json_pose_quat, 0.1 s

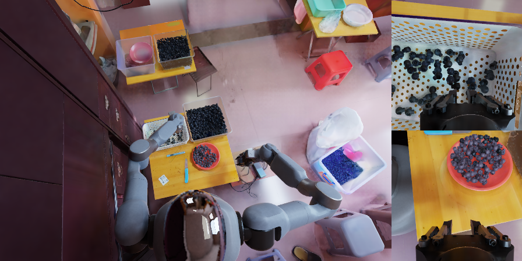R 340 -283 108, 2 42 -91, 100 -3 1, 33. L 580 131 43, 7 10 -99, 30 -95 -7, 20. Camera 73 -7 1459, 35 -1 -94, -4 -100 -1
{"right": {"position": [0.340, -0.283, 0.108], "rotation": [0.147, -0.700, -0.680, -0.160], "gripper": 0.033}, "left": {"position": [0.580, 0.131, 0.043], "rotation": [0.043, -0.987, -0.151, -0.044], "gripper": 0.020}}

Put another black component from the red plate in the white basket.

{"right": {"gripper": 0.034}, "left": {"gripper": 0.029}}
